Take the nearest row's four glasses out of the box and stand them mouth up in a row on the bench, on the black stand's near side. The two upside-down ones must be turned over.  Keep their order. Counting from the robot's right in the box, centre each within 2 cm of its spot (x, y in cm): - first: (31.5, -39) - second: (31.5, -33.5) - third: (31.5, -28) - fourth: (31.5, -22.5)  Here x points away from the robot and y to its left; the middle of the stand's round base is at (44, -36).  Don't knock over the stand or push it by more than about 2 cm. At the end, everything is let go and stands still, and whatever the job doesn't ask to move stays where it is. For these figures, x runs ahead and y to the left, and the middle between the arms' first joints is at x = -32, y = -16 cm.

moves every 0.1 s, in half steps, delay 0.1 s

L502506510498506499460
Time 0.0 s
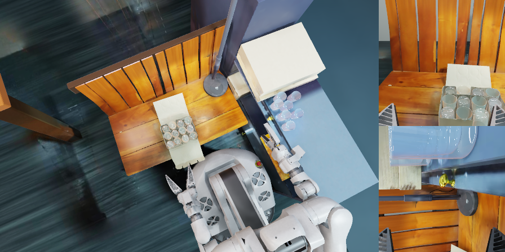C580 R594794293462537585515593466119e629753136 L480806239462537585592502540118e541750091

L505512518496514500460
L513524541490528498460
L517532556486538498460
L519532570485544500460
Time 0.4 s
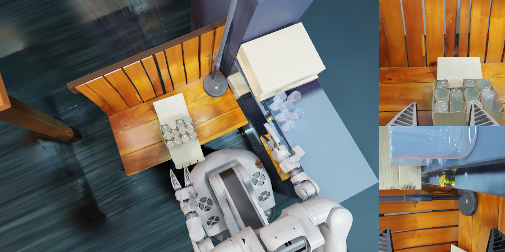C580 R594794293462537585515593466119e629753136 L481812245477544587597503524044e530759094

L522536575485550500469
L518538578485550500485
L514538576485550500495
L511538575484550502500
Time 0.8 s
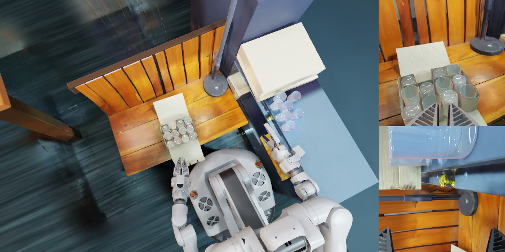C580 R594794293462537585515593466119e629753136 L487822259509555583599502488012e500771108

L508540576483550503500
L509542578485550504500
L502542580489550506500
L499536582490550507500
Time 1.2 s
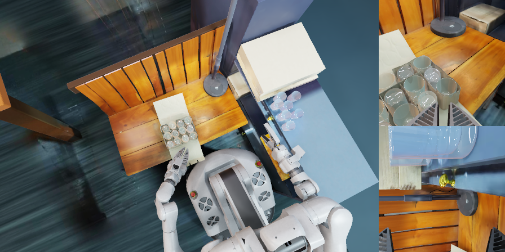C580 R594794293462537585515593466119e629753136 L494834272538564567588498453012e472771134

L493534584490550507500
L484526587494546508500
L476514590497540507500
L483502573498528504500
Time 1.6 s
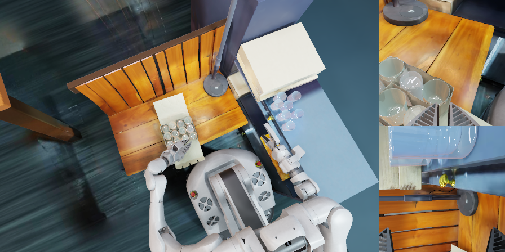C580 R594794293462537585515593466119e629753136 L497846283556570544567493426012e458765162

L487490560503518503500e485468589
L493492532503510503500e489474545
L484486521
L492492508
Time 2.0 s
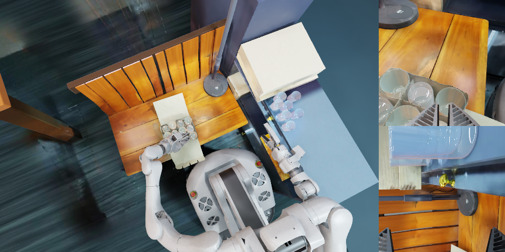C580 R594794293462537585515593466119e629753136 L496845291559571539560494421012e456762176

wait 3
L503504503
L507508505
L509518509500498500500
L511524514e499496513
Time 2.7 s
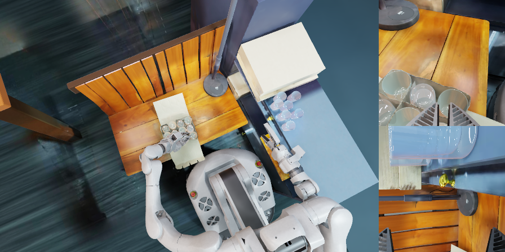C580 R594794293462537585515593466119e629753136 L497846292559571540561494421012e456762178

L512524512e497492516
L504510515
L506510516
L511512514
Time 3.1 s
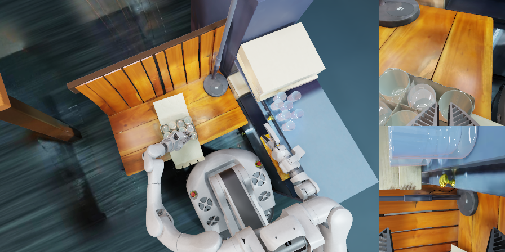C580 R594794293462537585515593466119e629753136 L499850293559571539561494421012e457762180

L510512513
L508514512
L505510509e498492510
L504508506e494488508
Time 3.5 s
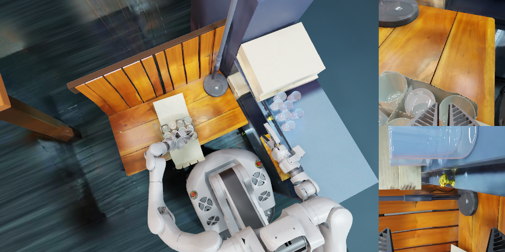C580 R594794293462537585515593466119e629753136 L502854295559571539560494421012e458763182

L495498507
L496496505
L498498504501498498495
L499498502501498498495
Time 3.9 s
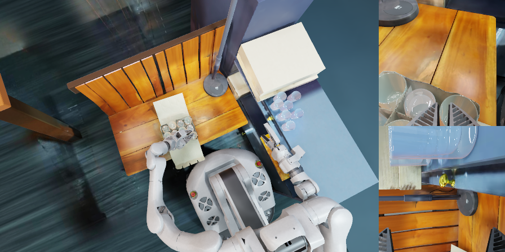C580 R594794293462537585515593466119e629753136 L502853295558571540561494421009e457762183

L499498502500498500495
L500500500500500500495
L500500500500500500495
L500500500500498500495
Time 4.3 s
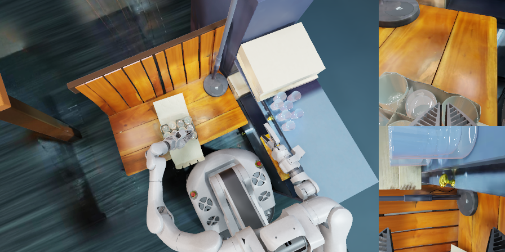C580 R594794293462537585515593466119e629753136 L501853296558571540561495421005e457761183

L500488500500498500506
L501480498
L501458498
L501438498
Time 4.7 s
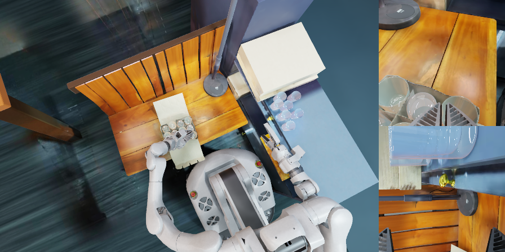C580 R594794293462537585515593466119e629753136 L502849296558571541561495421005e456760181

L498426499499496497500
L498420499
L499438497498496499500
L498454499
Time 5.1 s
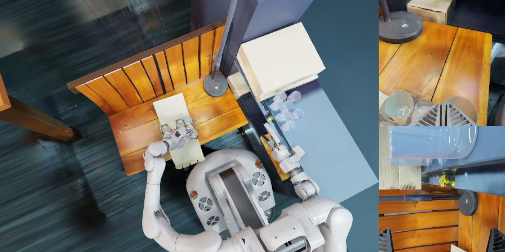C580 R594794293462537585515593466119e629753136 L501835296557571542563494423005e453756179

L500478500
L500490500e495486498
L503496499e495488498
L497496501
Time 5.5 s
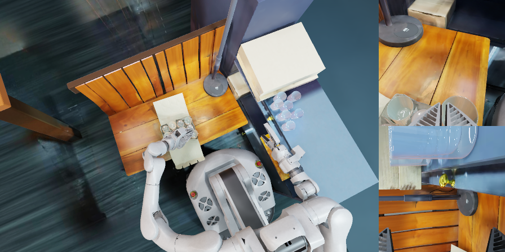C580 R594794293462537585515593466119e629753136 L501832295557571541563494423005e452754178

L499496502
hold
hold
hold
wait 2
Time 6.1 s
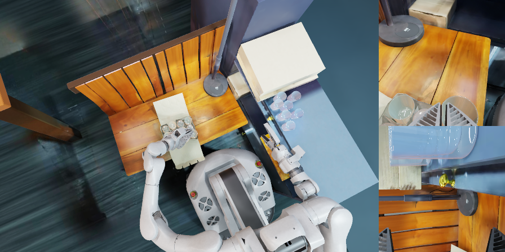C580 R594794293462537585515593466119e629753136 L501832295557571541564494423005e452753179

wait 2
L512500512500496500500
L522500525
L549500548500492500500
L563500569500486500500
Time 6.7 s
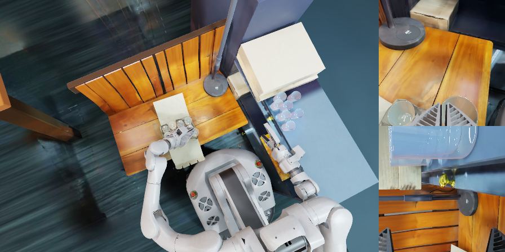C580 R594794293462537585515593466119e629753136 L506832301556570544567494426005e454756183

L579498583500484500500
L585498590500484500500
L587498591500484500500
L584498592500484500500
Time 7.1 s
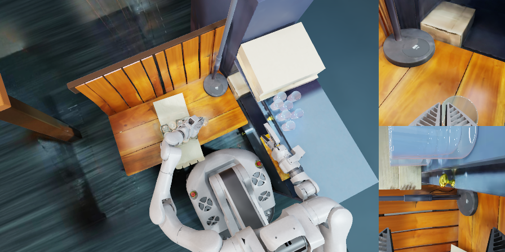C580 R594794293462537585515593466119e629753136 L521832318550570550575494434005e463762196

L587504591500484500500
L587510591500486500500
L588522587500486500500
L586528588500486500500
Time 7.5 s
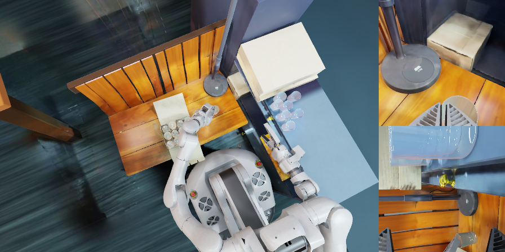C580 R594794293462537585515593466119e629753136 L537835337544570556582494443005e477766212

L588532583500488500500
L585530585500488500500
L573536572500490500500
L563538561502492501500
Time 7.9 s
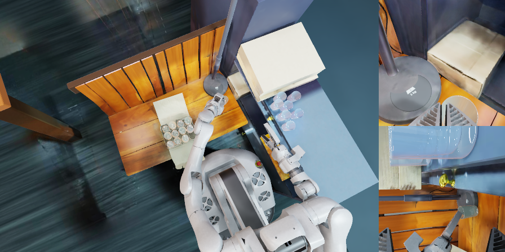C580 R594794293462537585515593466119e629753136 L552843353539571559587493451005e494764225

L539542539
L525542522
L510536511
L508528506
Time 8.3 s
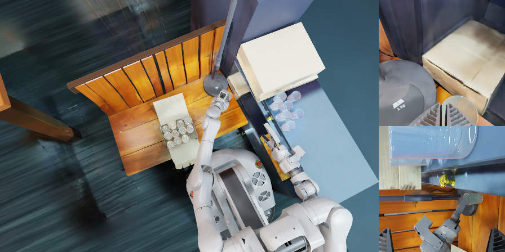C580 R594794293462537585515593466119e629753136 L558851358537570560588494453005e504759232

L505518504
L504510502
L502504501
hold
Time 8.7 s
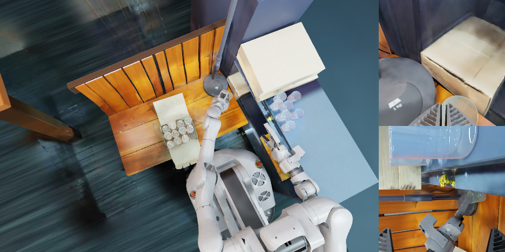C580 R594794293462537585515593466119e629753136 L559854359537570561588494453005e507757234

hold
hold
L501500498499502502520
L501500498499500502520
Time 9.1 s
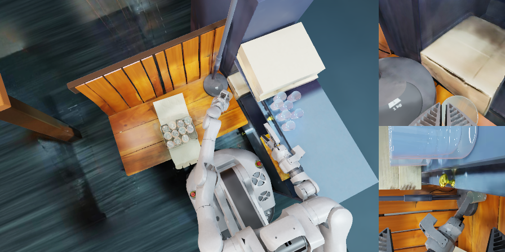C580 R594794293462537585515593466119e629753136 L559854359538570560588494452011e507757234

L500500500500500500513
L499504497
L497506497
L499504497
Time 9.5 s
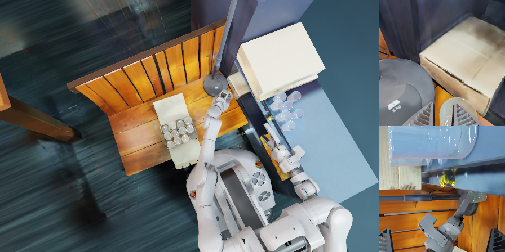C580 R594794293462537585515593466119e629753136 L559853359538570560588494452022e507757234

L499504497
L497494497
L496486494
R492498494501494498460e557492499 L489472486
R486498487502488496460e582490501 L485458480
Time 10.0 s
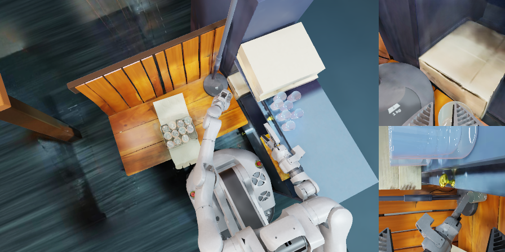C580 R594793293461537585515593467099e633753136 L559849359538570561587494452022e503759231

R468498473502476495460 L466456459497502501520
R455496463501468492460 L452462441498506499520
R443496455502462490462 L425482421500510500512
R440496452503460488487 L412496407502512501500
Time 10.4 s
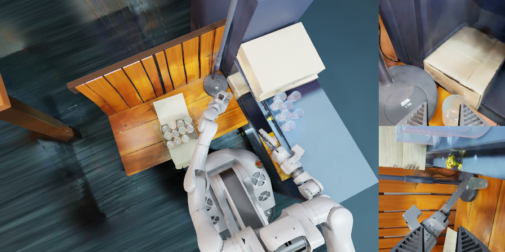C580 R586792287448537576526593473027e649753139 L551839350541569560585495447041e490766222

R439496449505458489500 L400504399499514502500
R439494451505458489500 L401504397499514502500
R439494451505458489500 L398502400501512503500
R439492451505456489500 L402502400501514503500
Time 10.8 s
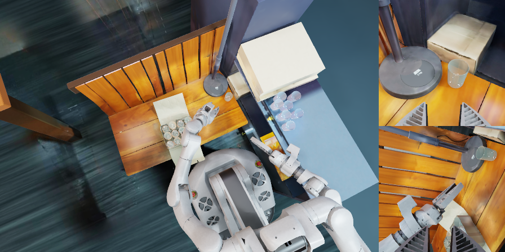C580 R575791277431541560540590485027e665756149 L532837331546569557579497439041e472768205

R440492452505458489500 L404510401498514504500
R442492453505458489500 L403514403498514504500
R442492453505458489500 L406520402498514505500
R442494453506456487500 L407526400497514507500
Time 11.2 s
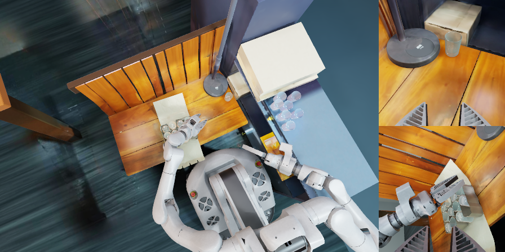C580 R563790267420545539549587500027e680760168 L513838312550570551572500431041e460763188

R444492453507456488500 L407528400495516507500
R445492456507458488500 L406526402495514507500
R449494458507460490500 L407524409497512507500e479472438
R451492463507462490500 L415526410498512505500e485474445
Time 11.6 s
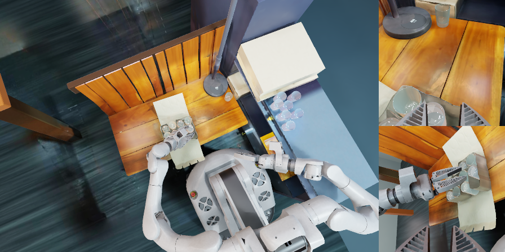C580 R552789257415550517553583517027e689761194 L496841294552573545564502423041e453756176

R465496471506472492500 L437528429496510505500
R477498483505482493500 L455518449496506505500
R488498493501492498500 L477508477
R496498500 L491506490
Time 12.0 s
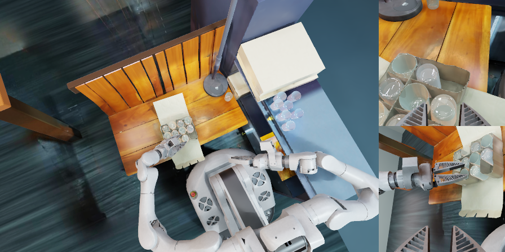C580 R547788252416554506553580527027e691759211 L487845284552575541560502420041e451753170

L498504495
L497504497
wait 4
R493500506505496502500 L504508502
R485498509514492504500 L507514503
R471496516525486507500 L514520508500502500500
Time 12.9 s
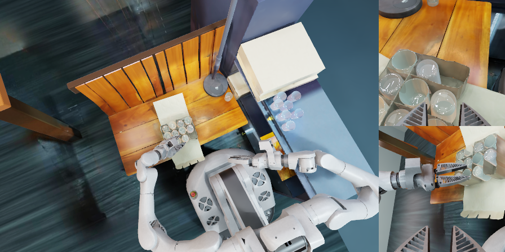C580 R545788253415552505551580531027e691759214 L487846284552575540560502420041e452753170

R458492521535482511500 L515524515
R453488527540480513500 L514518517
R450486528540478513500 L513514515
R450486528542476514500 L512512512
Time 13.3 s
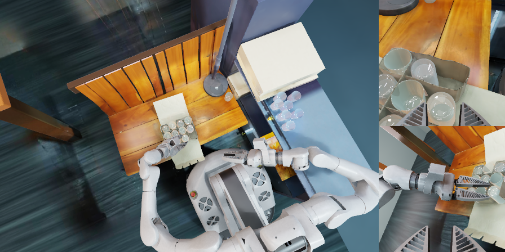C580 R536787257410542505537573557027e689760222 L490851285552575540559502419041e453756173

R450484535544478515500 L510514511e501500513
R451484533539480515500 L508510508e500496511
R452482534539480515500e473520547 L505500509
R465482530530486511500e472534529 L502498505
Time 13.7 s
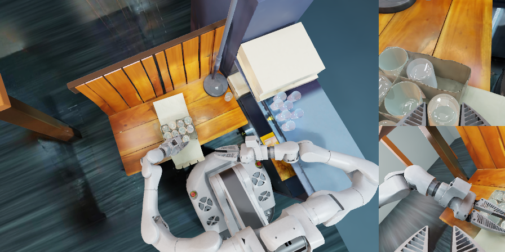C580 R526786261405532500519558580027e685761231 L491854286552576540559502419041e453756174

R475476526523492508500 L503496503
R487488514512496503500 L503496503501500498495
R495494507 L503496503501500498495
R500498504e497508497 L503496503501500498492
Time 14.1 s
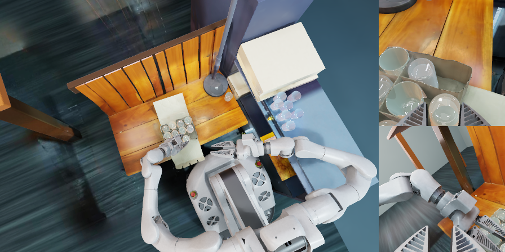C580 R523783264404529499514550585027e682764234 L491854286552576540559502419037e453756174

R501500503e498508495 L505496502501500498492
L505496502501500498492
L505496502501500498495
L505496502501500498506
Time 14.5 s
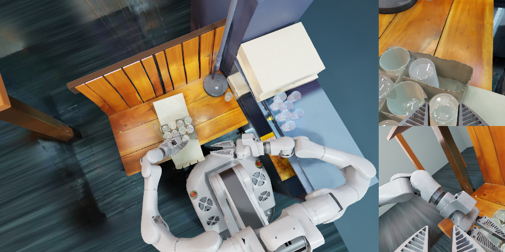C580 R523783264404529499514551585027e682765234 L491854287552575540559503419036e453756174

L504486502
L504476502
L502452501498496499500
Re493518490 L500434500498492499500
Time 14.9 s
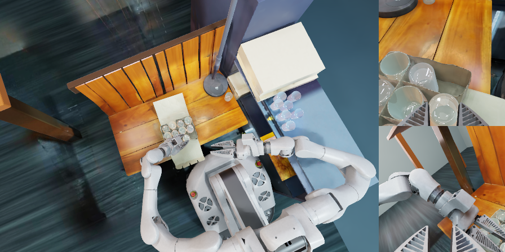C580 R523783264404529499514550585027e682766234 L492849287552575540559502419036e452754173

Re491520490 L500424500500488500500
L499426497500486500500
L500446491498490499500
L499462493497492501500
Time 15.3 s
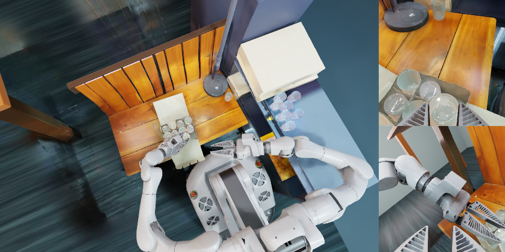C580 R523783264404529499514550585027e681768233 L492834287549574545565502424036e450749168

L500482496
L502496496
hold
hold
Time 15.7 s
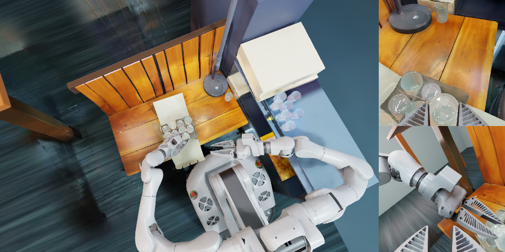C580 R523783264404529499514550585027e681768233 L492832287548575545567502425036e450747167

hold
hold
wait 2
R500500500504498500500 L502496496500496491500
R499502502508494497500 L505492493500494485500
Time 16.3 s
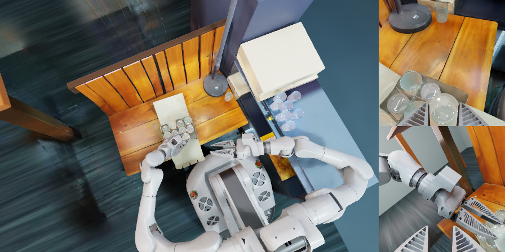C580 R523783264404529499514549586027e680767235 L492831287550574546568500426036e450747166

R497502501516488494500 L506488485497490472500
R498506505522484490500 L511482481497486462500
R496504509527482488500e477494553 L509480475496482455500
R496502514530480487500e469498556 L513482471496480450500
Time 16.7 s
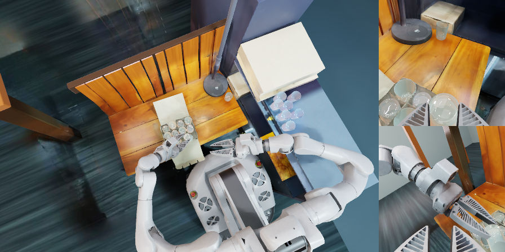C580 R523786265407536494508536593027e678765241 L494825284562560551572481434036e451749161

R493498510530480487500 L513482471494480449500
R494496515532480488500 L515486467494482449500
R495496515532478488500 L515482472496480450500
R496496514532478488500e460496552 L515482472496480450500
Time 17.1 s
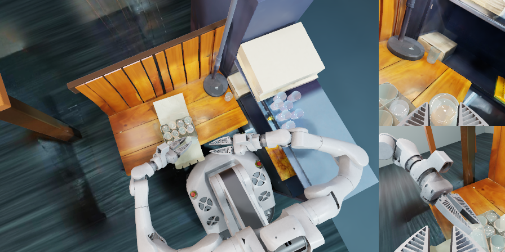C580 R522788266413547489496516599027e672764252 L496819280572537559569454445036e453753154

R494494515532480488500e456498550 L516482470495482447500
R492496508530480487500 L515480472495480447500
R494492508532478488500 L513480475494480449500
R493492510531478490500 L515484472494482449500
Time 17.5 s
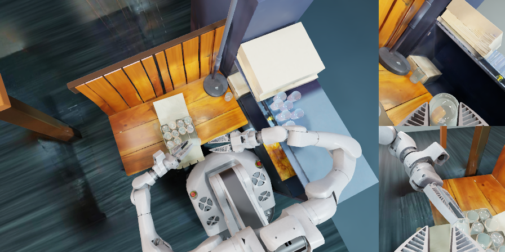C580 R522789269420558488482495598027e664761262 L498813275572512569554429455036e458759147

R493494510531478490500 L515480472492482448500
R494496508532478488500 L515480472493482447500
R494496508530478487500 L516482470492482448500
R494496508530478487500 L515480472492482448500
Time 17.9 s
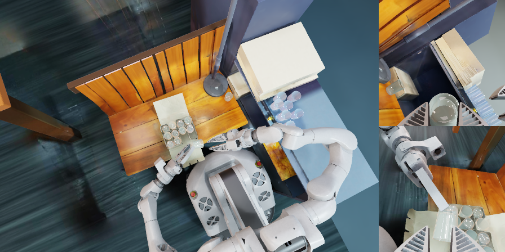C580 R522791271427568490466477591027e658757270 L500807270562489578530411464036e464766139

R494494508532478488500 L517480472493484447500e552538451
R494494508531478490500 L517482472493484447500e558538447
R494496508529480489500 L516480474492482448500
R493496506526482490500 L516482474492484453500
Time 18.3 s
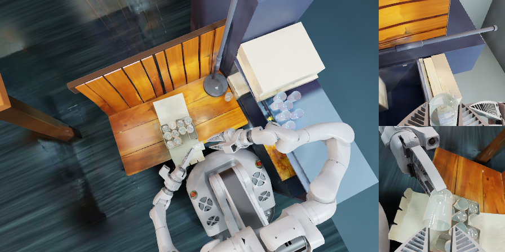C580 R521793273435576495451463579027e652751277 L502802266545473585500404470036e473772130

R494494504518486493500 L513488480496490465500
R497494501511490496500 L508492486497492477500
R499496497505496498500 L505496493499496488500
L503500497
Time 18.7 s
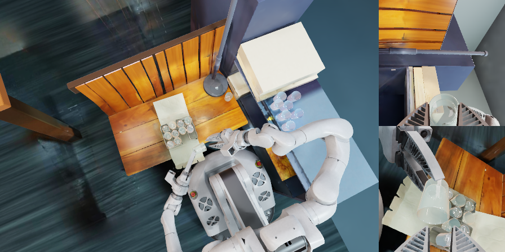C580 R520792274438579499445458572027e649747280 L503800263534468588484405472036e480774124

R500504496
R502504496
R501504498
hold
hold
R502502496
R502502496
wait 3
R495504498
R489508500498498499500
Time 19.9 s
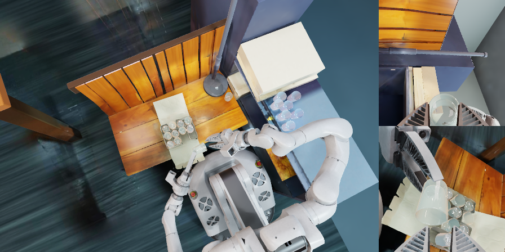C580 R520792273439579498444458571027e647747280 L503800263534468588484405472036e480774124

R479510502500496500500
R474510499
R475508493
R476508494
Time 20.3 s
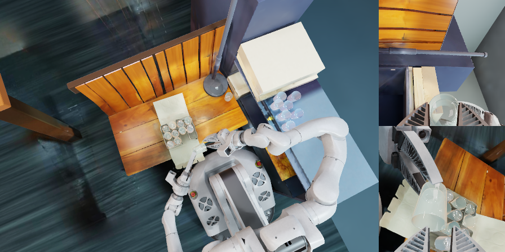C580 R516794273439579497443458570027e644748281 L503800263534468588484405472036e480774124

R480510496
R480510496
R485508495
R488506497
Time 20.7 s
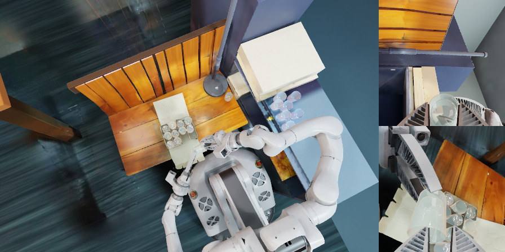C580 R512796272439579497443458570027e640750282 L503800263534468588484405472036e480774124

R493504501
R497500503
R499500502500500500495
R500500500500500500495
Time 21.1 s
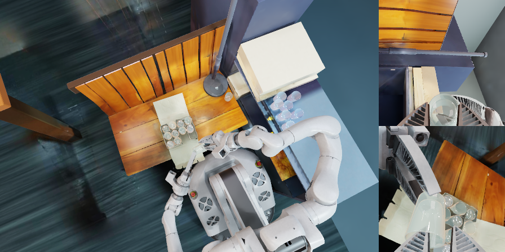C580 R512797272439579497443458570025e639750282 L503800263534468588484405472036e480774124

R500500500500500500492
R500500500500500500492
R499500502500500500492
R499500502500500500494
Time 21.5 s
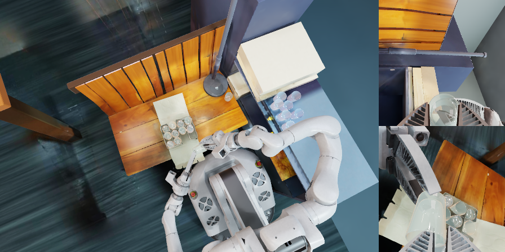C580 R512797272439579497443458571012e639750282 L503800263534468588483405472036e480774124

R500500500500500500495
R500500500500500500495
R500500500500500500495
R500500500500498500495
